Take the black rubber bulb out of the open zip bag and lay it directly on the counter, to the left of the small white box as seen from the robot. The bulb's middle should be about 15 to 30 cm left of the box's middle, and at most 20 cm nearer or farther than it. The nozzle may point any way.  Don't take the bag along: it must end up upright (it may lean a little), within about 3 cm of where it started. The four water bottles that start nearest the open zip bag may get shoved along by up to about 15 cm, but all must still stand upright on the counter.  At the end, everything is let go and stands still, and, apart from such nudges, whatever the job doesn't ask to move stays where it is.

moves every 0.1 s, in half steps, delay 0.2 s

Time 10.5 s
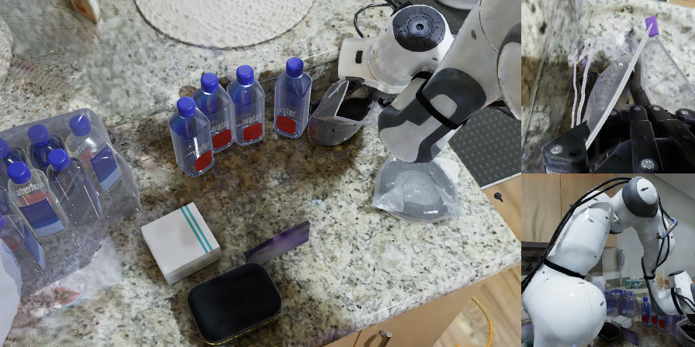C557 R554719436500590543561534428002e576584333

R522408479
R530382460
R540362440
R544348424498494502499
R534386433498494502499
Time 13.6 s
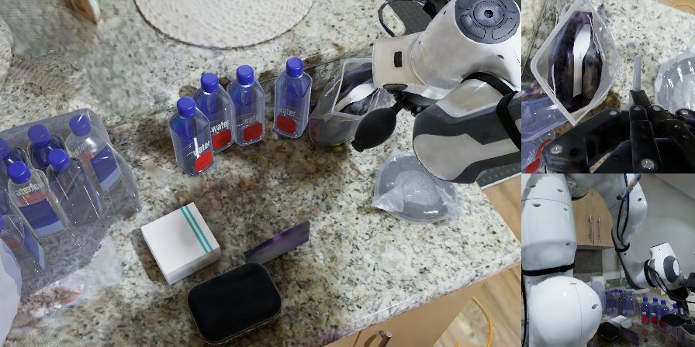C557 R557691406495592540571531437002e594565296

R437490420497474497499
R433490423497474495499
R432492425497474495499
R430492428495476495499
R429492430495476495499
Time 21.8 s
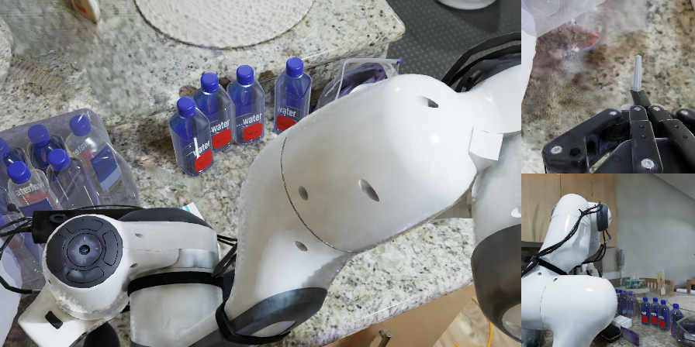C557 R442711325480596518598518513002e549582301

R461558501
R466552502
R467544501
R471540500
R471538500
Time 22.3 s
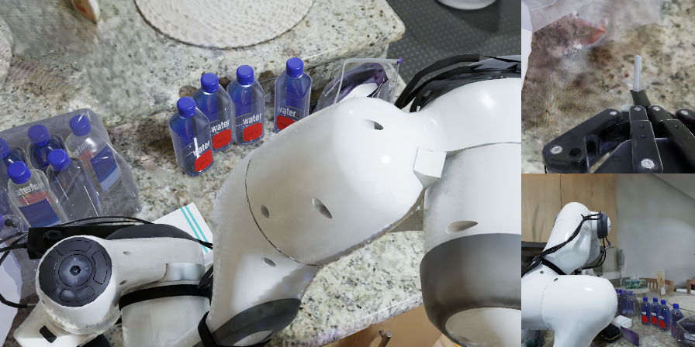C557 R438719324480596519598518513002e543587301

R473536500
R473538500
R475534499
R478528501
R478524501
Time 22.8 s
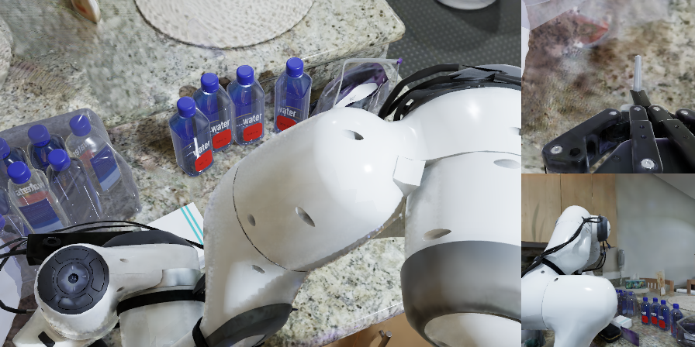C557 R437722324480596519598518513002e540590302

R480520503
R480518503
R482518502
R484518502
R490514500
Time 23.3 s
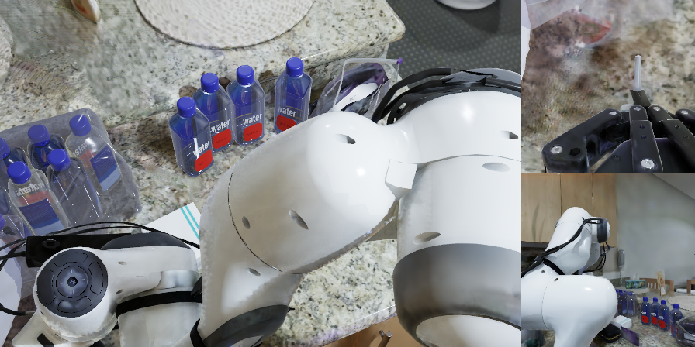C557 R436724324479596519597518513002e539591302

R494508501
hold
hold
hold
hold
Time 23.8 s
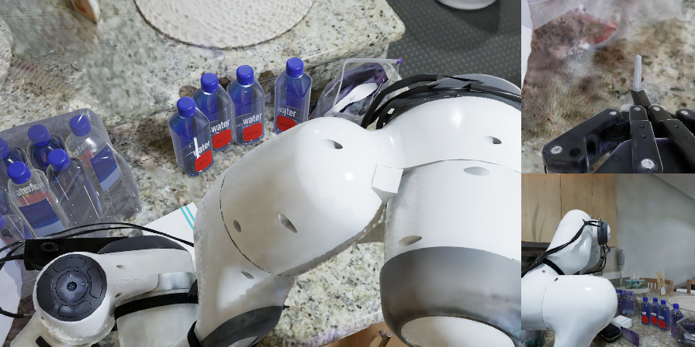C557 R434726324478596519597519513002e538593302

hold
R502500500502500498540
R502500500502500498540
R502500500502502498540
R502498500500502498540
R502498502500500498540
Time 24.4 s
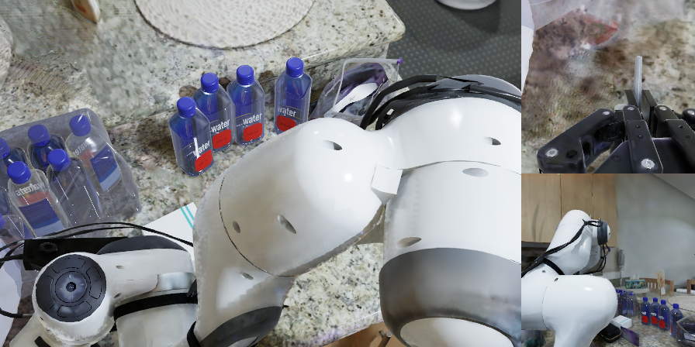C557 R434726324478596519597520513012e537593302

R504498501500500498540
R504498501500500498540
R504500501500500498540
R504498501500500498532
R502498500500500500523
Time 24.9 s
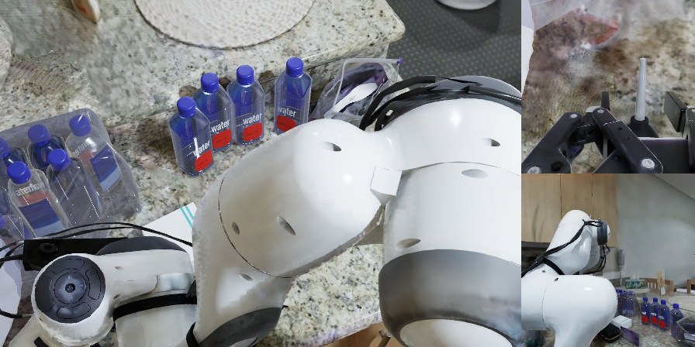C557 R434726324478596520597519512060e537593302

R502498500500500500514
R502498500500500500505
hold
hold
hold
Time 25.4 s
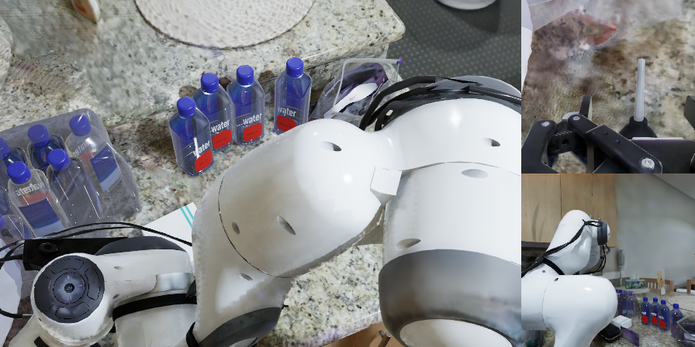C557 R434726324479596520597519512088e538593302

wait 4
R504484499
R504470501
R516426500
R527386500
R544356496
R559342491
R557386487
R548436485
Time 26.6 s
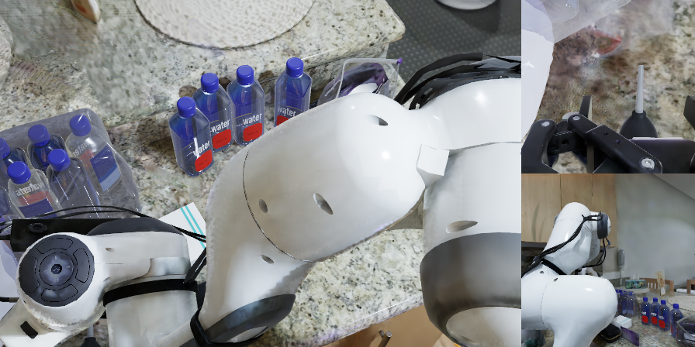C557 R433714326478595522597520511088e543587301

R536482486495496497500
R524508486493496497500
R513512493
R500504498
R492496500
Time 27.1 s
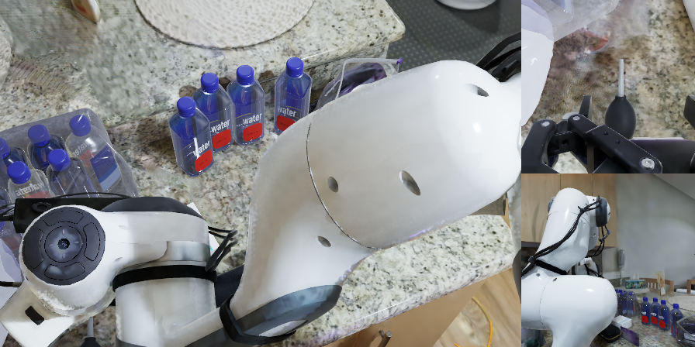C557 R441700325480596521598518512088e554578299

R487492499
R489494498
R494496499
R496496501
hold
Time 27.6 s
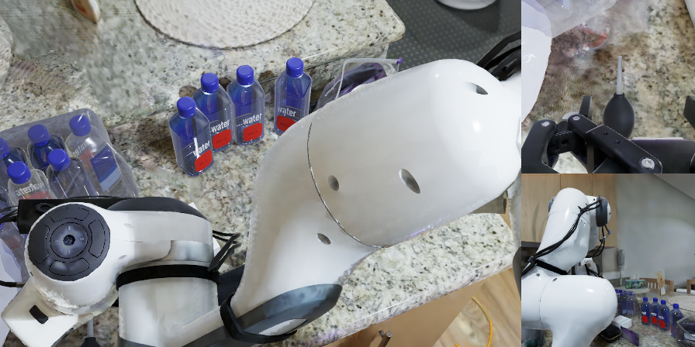C557 R441700324479596519597519512088e554578299

hold
hold
hold
hold
hold
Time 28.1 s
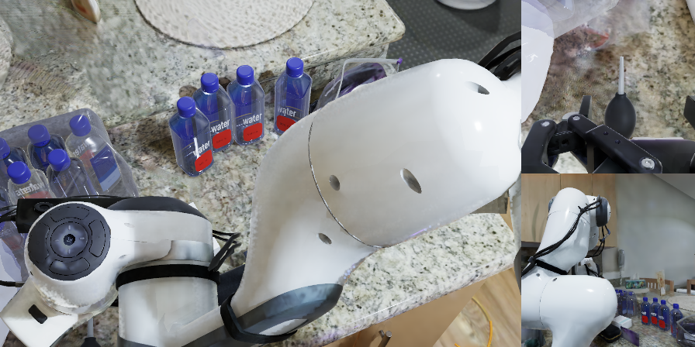C557 R441699324479596519597519513088e554578299

hold
hold
hold
hold
hold
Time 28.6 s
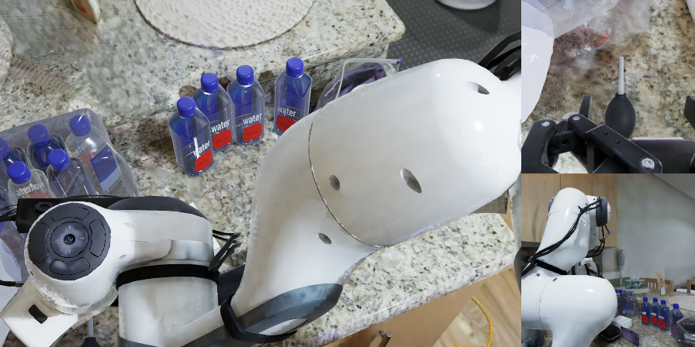C557 R441699324479596519597519512088e554578299

hold
hold
hold
hold
hold
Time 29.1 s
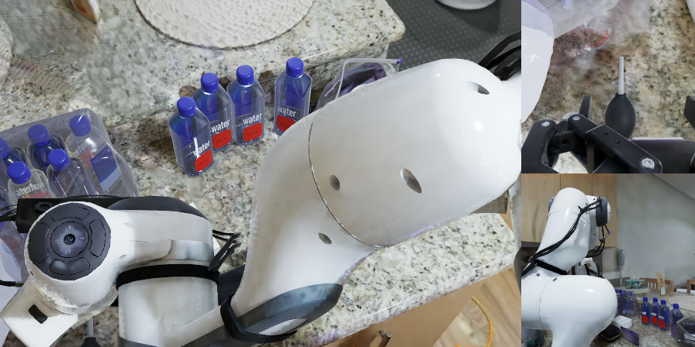C557 R441699324479596519597519512088e554578299

done
